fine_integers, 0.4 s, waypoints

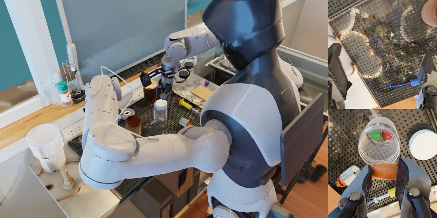R 422 -29 143, 11 18 -98, 85 -52 0, 28. L 421 280 179, 39 -18 -90, -42 -91 0, 84. Camera -282 681 903, 54 -55 -64, -71 -70 0
42173,-2925,14304,-26390,-14811,-2843,2840,42143,27956,17883,29038,-6445,6561,8425

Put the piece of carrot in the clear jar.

42482,-742,12583,-26175,-15088,-2836,0,42134,27971,17862,29052,-6434,6572,8488
